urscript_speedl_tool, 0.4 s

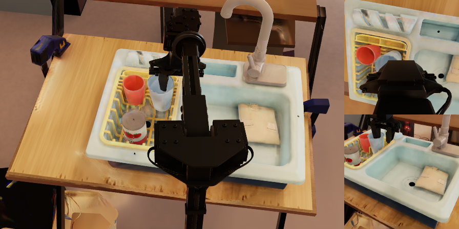R 4 621 510, -11 99 1, 99 11 2, 30. Camera 744, 0 82 58, 100 0 0

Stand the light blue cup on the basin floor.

speedl(in_tool([0.001, 0.000, 0.023, 0.00, 0.01, 0.00]), a=5)
rq_move(129)
